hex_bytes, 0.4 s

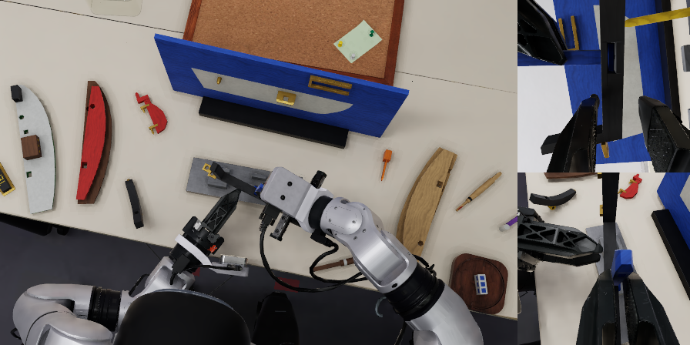R 8 802 190, -70 58 42, 45 -9 89, 7. L -39 844 192, 60 -5 80, -11 98 14, 28. Camera 940, 0 96 26, 100 0 0

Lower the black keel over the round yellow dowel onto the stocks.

800800800800800800FFF800804766800800800A4B
